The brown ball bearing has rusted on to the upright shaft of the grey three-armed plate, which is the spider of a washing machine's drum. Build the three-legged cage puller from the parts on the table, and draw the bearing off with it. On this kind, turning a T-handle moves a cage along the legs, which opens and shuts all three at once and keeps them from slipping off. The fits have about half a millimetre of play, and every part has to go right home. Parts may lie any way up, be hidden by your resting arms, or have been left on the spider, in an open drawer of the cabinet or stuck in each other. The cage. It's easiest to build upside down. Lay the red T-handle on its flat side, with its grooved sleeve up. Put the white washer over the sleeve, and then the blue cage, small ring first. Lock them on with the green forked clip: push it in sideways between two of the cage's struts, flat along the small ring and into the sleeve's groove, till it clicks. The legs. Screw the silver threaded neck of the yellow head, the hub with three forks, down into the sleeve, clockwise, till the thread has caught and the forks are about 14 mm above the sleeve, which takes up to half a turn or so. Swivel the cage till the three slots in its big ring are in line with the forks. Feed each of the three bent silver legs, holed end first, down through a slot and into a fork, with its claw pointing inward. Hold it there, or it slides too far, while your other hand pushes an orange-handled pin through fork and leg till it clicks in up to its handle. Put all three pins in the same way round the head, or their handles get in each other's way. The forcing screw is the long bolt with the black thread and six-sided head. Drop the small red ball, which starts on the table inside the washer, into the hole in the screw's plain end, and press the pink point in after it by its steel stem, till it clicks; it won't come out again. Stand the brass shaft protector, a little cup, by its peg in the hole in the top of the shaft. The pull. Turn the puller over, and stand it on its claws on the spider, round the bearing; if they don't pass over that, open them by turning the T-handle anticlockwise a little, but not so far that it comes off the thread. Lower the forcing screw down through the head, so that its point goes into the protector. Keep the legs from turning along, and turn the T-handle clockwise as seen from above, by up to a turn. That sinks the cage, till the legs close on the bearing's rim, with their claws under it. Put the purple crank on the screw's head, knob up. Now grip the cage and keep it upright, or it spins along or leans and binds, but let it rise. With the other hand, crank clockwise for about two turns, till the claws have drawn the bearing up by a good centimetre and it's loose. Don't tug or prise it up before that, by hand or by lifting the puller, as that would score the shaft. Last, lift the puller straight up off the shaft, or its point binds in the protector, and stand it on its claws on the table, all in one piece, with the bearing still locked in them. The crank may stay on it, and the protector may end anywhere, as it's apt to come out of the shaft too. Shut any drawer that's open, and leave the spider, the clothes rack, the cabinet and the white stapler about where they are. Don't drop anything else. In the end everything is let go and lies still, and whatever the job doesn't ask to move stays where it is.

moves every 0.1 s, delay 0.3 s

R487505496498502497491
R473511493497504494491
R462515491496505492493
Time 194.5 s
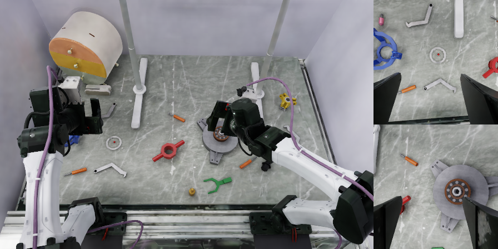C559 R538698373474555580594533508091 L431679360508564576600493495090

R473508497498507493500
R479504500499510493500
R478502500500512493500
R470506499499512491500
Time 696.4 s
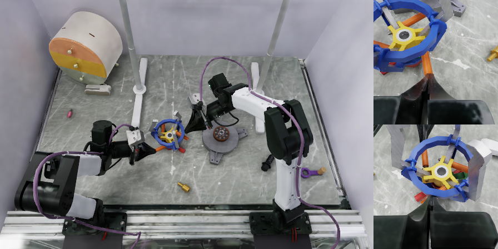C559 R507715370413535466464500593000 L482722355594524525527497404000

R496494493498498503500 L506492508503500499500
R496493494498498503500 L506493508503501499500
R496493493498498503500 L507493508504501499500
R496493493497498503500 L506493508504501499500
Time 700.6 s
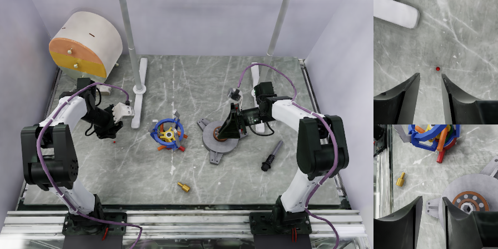C559 R538711367406535497517553583029 L443724373549586516527502404033

R530509508492517490500 L501501494497501499500
R527509508493515490500 L501501497
R522509506495512491500
R520510504496511492500
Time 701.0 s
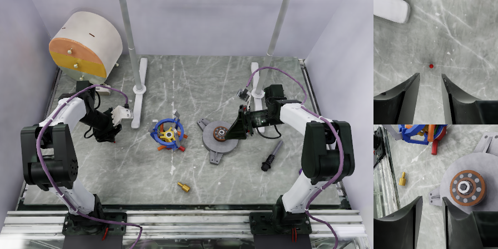C559 R545712367409540506532561572029 L442725370549586512526499404033

R520509503496510492500 L501499502
R522509503496511492500 L501498502
R523508505496511491500 L501498502
R522508503495511491500 L501498502
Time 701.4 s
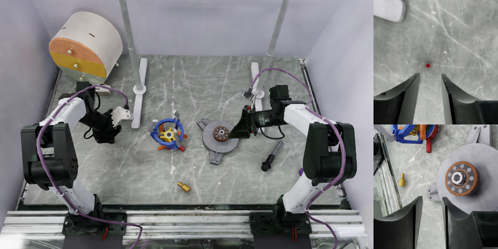C559 R548712367410542510538565566029 L442726369549586511526497404033

R519508503497509492500 L501498502
R516508503498508493500 L501498502
R514508503499506493500 L501498502
R513508503500506493500 L501498502
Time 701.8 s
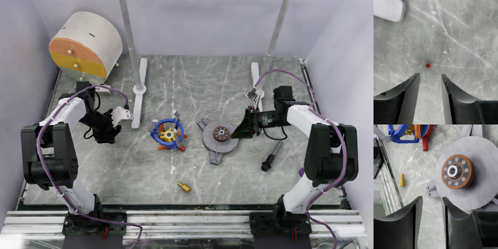C559 R551712368411545513543567561029 L442726369549586511526497404033

R513507504500505493500 L501498502
R513507504500505493500 L501498502
R511506504501505494500 L501498502
R508505503501503495500 L501499502
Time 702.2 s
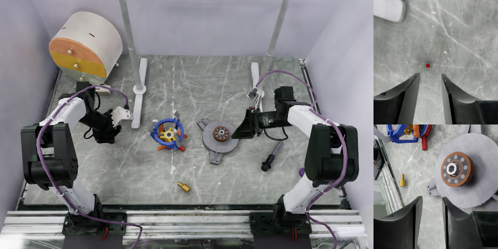C559 R551713367412545513543567560029 L442725369549586511526497404033

R504504502501502497500 L500499501
R502502503
R501501503
hold
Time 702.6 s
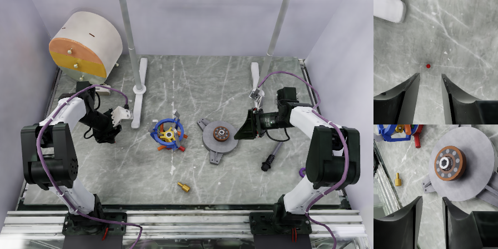C559 R554714367415550517549565558029 L443725369550586511526497404033

hold
hold
hold
R506501499496504500500
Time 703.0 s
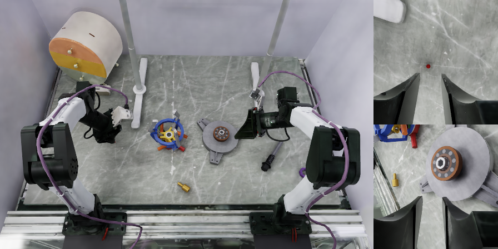C559 R554714368416551518551564558029 L443725369550586511526497403033

R513501498492508499500
R519502497489512497500
R522503496487514496500
R522503493485514496500
R522503492484514496500
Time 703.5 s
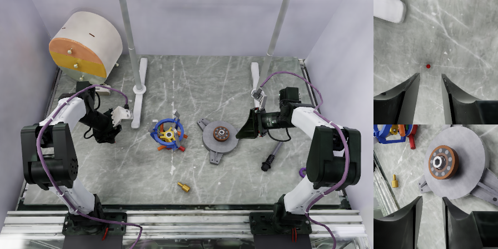C559 R557715369417551521553565554029 L443725369550586511526497404033

R522504491484515496500
R521503491484515496500
R521502492484515496500
R522503491484515496500
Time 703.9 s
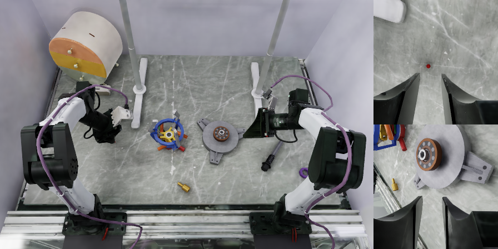C559 R564716369422556527562568539029 L443725369550586511526497404033

R522503491483515496500
R522503492484515496500
R522501493484514496500
R522500495485514496500
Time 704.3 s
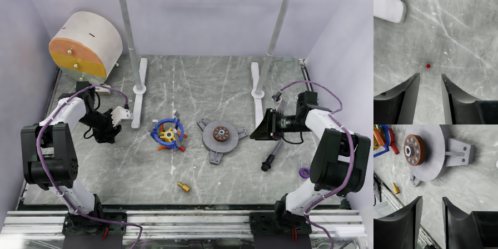C559 R571717368428563531569569520029 L443725369550586511526497404033

R523499496485514496500
R524499497485515496500
R524500497485515496500
R524501496484515496500
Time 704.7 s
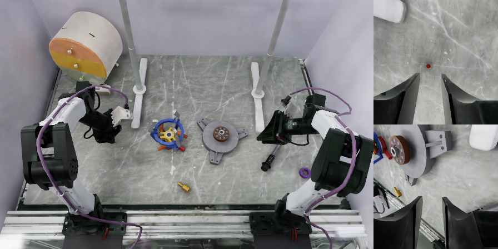C559 R578718366435569532573568500029 L443725369550586511526497404033

R523502496484515496500
R523503496483515496500
R523504495483515496500
R524504495483515496500
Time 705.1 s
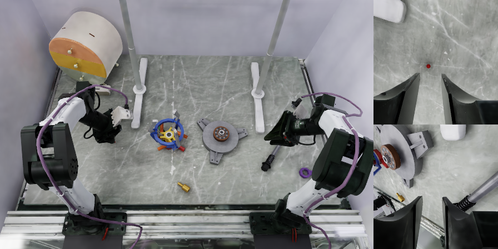C559 R585718366443575534574565481029 L443725369550586511526497404033

R524504495483515496500
R523503495484514496500
R518503495486512497500
R512502495489508498500
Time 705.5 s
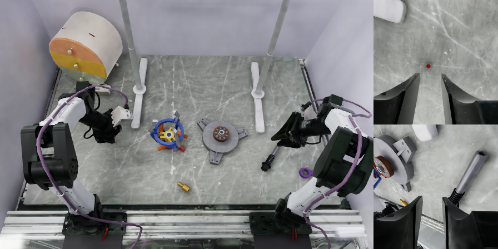C559 R592719365451581532572558463029 L443725369550586511526497404033

R506501496492504500500
R503500498494502500500
R502500499495501500500
R501499499496500500500
